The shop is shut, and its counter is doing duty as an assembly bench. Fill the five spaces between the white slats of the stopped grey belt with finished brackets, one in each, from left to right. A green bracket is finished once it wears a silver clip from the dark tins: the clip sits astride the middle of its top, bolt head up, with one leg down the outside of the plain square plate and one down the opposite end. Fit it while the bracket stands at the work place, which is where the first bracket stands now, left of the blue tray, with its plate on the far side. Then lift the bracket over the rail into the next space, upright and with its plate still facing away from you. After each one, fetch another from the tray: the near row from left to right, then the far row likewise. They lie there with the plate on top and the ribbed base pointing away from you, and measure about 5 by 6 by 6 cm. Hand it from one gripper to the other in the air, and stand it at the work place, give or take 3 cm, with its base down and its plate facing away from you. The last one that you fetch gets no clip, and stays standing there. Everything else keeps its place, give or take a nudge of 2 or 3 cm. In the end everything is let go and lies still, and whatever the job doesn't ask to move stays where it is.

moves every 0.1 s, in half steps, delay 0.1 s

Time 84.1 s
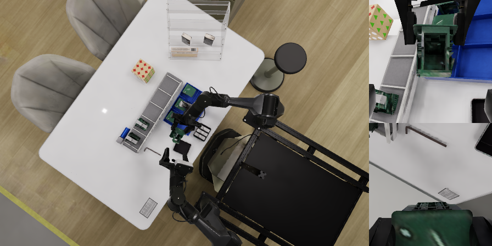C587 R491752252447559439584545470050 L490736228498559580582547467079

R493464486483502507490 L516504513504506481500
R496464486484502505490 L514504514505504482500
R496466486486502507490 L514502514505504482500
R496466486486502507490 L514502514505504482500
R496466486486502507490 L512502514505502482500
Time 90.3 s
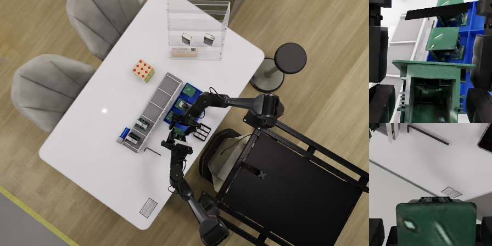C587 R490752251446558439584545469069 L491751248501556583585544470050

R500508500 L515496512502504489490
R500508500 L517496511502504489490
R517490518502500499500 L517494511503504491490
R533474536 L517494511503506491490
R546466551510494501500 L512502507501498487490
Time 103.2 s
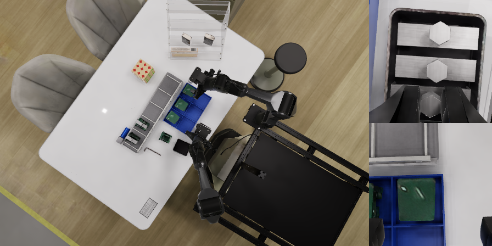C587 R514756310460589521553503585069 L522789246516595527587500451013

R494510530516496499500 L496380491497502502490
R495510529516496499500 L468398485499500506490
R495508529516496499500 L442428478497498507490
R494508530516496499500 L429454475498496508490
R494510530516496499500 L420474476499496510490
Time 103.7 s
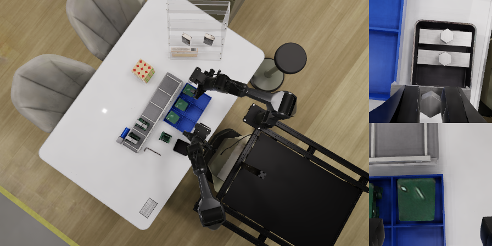C587 R514756310460589521553503585069 L517772246513595529587502452013

R495510529516496499500 L417484480502498511490
R495508529516496499500 L412490483503498512490
R494510530516496499500 L439490488504500509490
R494510530516496499500 L438494490504500509490
R495508529516496499500 L430496489501498509490
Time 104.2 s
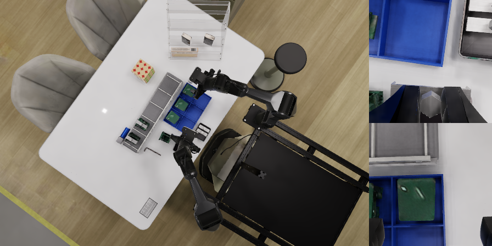C587 R514756310460589521553503585069 L501770243507595531588509454013

R495508529516496499500 L419500486501498509490
R494510530516496499500 L414500485502498511490
R494510530516496499500 L424500486502498511490
R495508529516496499500 L436498490503498508490
R495508529516496499500 L447496492502498506490
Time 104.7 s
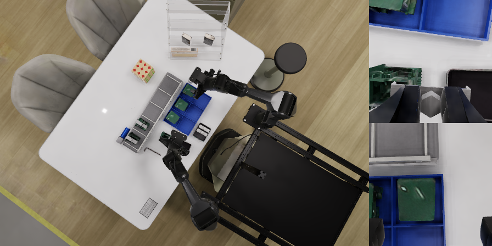C587 R514756310460589521553503585069 L486770240500594533588515456013

R494510530516496499500 L461496495
R495510529516496499500 L469496497502500503490
R495508529516496499500 L474496498
R494510530516496499500 L477494498
R494510530516496499500 L478494500503498501490
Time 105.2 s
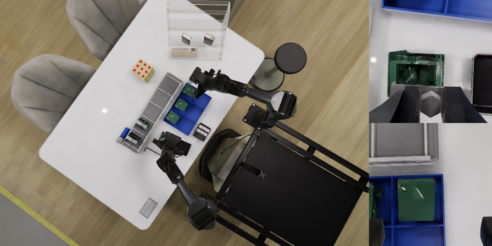C587 R514756310460589521553503585069 L478770239497594534588519456013

R495510529516496499500 L481494500
R495508529516496499500 L483494499503498501490
R494510530516496499500 L482494502
R494510530516496499500 L488494503
R495508529516496499500 L493494504
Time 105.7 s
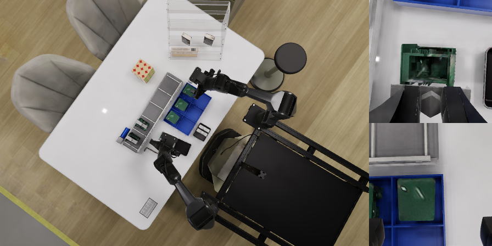C587 R514756310460589521553503585069 L475770238496594535588520457013

R495508529516496499500 L499494503
R495510529516496499500 L499494503
R494510530516496499500 L501496502
R494508530516496499500 L500496500
R495508529516496499500 L500496500
R495510529516496499500 L500496500
R495510529516496499500 L501496502
R494510530516496499500 L501496502
R494510530516496499500
R495508529516496499500
R495508529516496499500
R495510529516496499500
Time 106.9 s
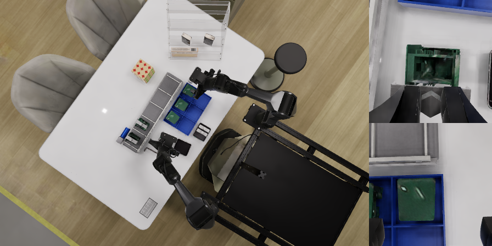C587 R514756310460589521553503585069 L474770239496593536588520458013

R494510530516496499500
R493510529516496499500
R495508529516496499500
R495508529516496499500
R495510529516496499500
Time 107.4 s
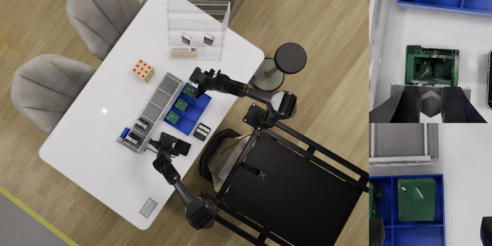C587 R514756310460589521553503585069 L474770239496593536588520458013

R494508530516496499500
R495510529516496499500 L509508513
R495508529516496499500 L517516529499500503490
R495510529516496499500 L517526529
R494510530516496499500 L513528523499502503490
R494510530516496499500 L505526511
R495508529516496499500 L502524503
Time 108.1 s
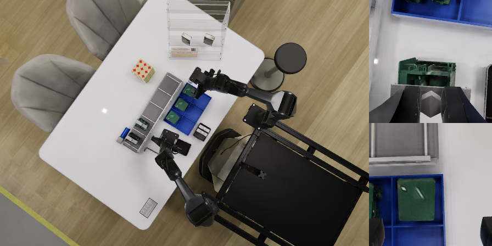C587 R514756310460589521553503585069 L476773242497593536589519458013

R495508529516496499500 L497516502
R494510530516496499500 L492510503
R493510529516496499500 L488506503
R495508529516496499500 L486500504
R495508529516496499500 L489500502499502498490
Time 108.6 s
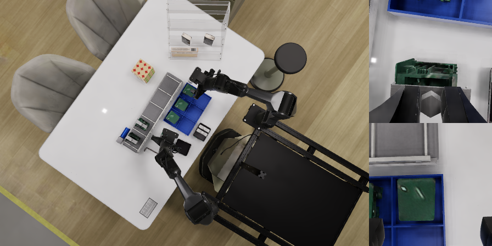C587 R514756310460589521553503585069 L476776243497594535589518458013

R494510530516496499500 L494500499496500491490
R494510530516496499500 L498504497495500484490
R495508529516496499500 L501504497493502483490
R495508529516496499500 L502504499493502483490
R494510530516496499500 L503504501493502483490
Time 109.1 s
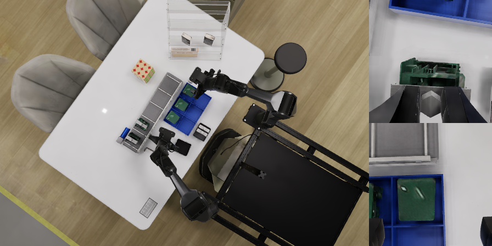C587 R514756310460589521553503585069 L474777244504595532590510458013

R495510529516496499500 L504502499495502484490
R495510529516496499500 L505500497495502484490
R495510529516496499500 L505498497496502491523
R495510529516496499500 L507496496498504494523
R494508530516496499500 L508496497501504497516
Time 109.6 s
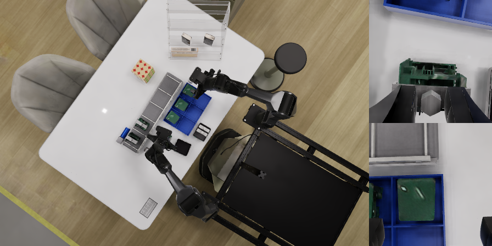C587 R514756310460589522553503585069 L473778244512595529591501458026

R495508525514496500500 L508496497
R496508519511498498500 L508496497
R497510514508498497500 L508496494
R497508514506498498500 L507496496
R497508514506498498500 L507468496502498503500
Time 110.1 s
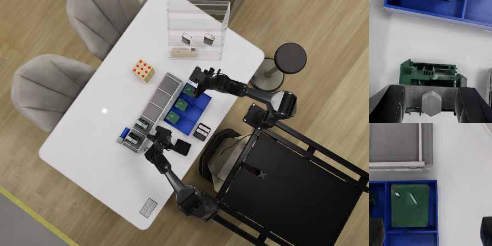C587 R514756312459588525552500585069 L473778244512595529591501458035

R497508514506498498500 L507438496507496507500
R496508512506498498500 L509442499511482509500
R496508512506498498500 L510454501515472512500
R496508512506498498500 L512480500514462507500
R496508512506498498500 L512498497513458506500
R496508512506498498500 L509502496512456504533
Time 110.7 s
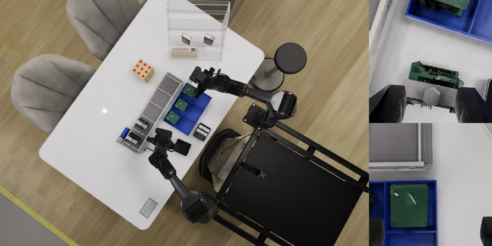C587 R514756313459588525552500585069 L474771244502593538596508475035

R497508509 L505502497513454506533
R500506507 L503498498514454507519
R501504504 L503498498515454509500
L503498498515456509500
L502498499515456509500
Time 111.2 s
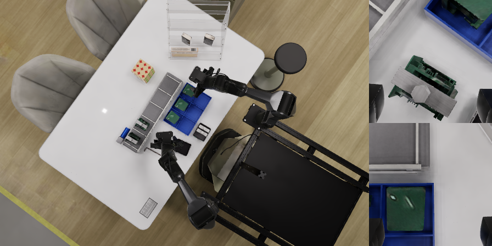C587 R514757314459588526551498586069 L476773243487590542599510508067

L500496500515458509500
L500494500517458511500
L500494500517458511500
L500494500517458511500
L499494498517460511500
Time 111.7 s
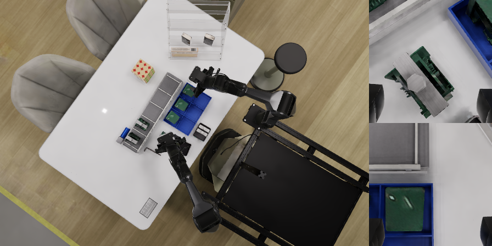C587 R514757314459588526551498586069 L477774242471586541590510542067

L499494498515462512500
L499496496513462513500
L500496493510464512500
L497496492506474513500
L498500489503474512500
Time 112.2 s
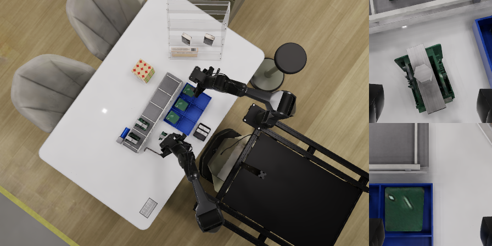C587 R514757314460588527551498586069 L478774241455582536571508570067

L497504488502470513500
L497504488504464514500
L494502487505462516500
L492498488504468517500
L491494489501474516500
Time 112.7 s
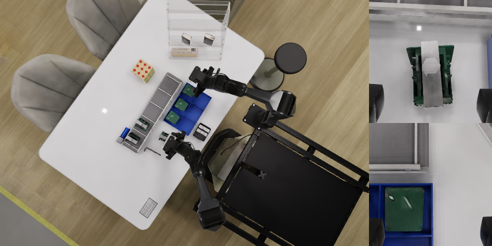C587 R514757314460588527551498586069 L479774240444578529549503587067

L487492492497488517500
L484490494494496516500
L483490497492504517500
L484490498491506515500
L484490498491506515500
